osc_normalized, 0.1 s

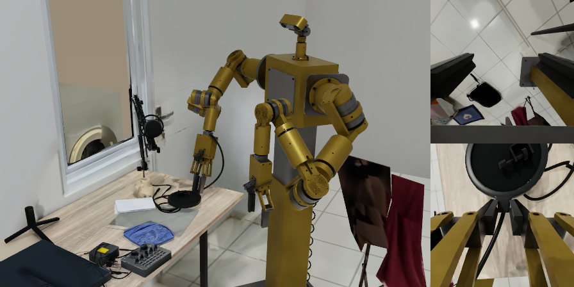R 429 63 48, 29 26 -92, 51 -85 -8, 18. L 353 472 105, 1 -2 -100, -1 -100 2, 91. Camera 947 1674 865, -33 -88 -34, -94 35 0

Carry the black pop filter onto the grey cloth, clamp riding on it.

[0.099, 0.029, -0.012, -0.005, 0.001, 0.015, 1.00, 0.000, 0.000, 0.000, 0.000, 0.000, 0.000, -1.00]
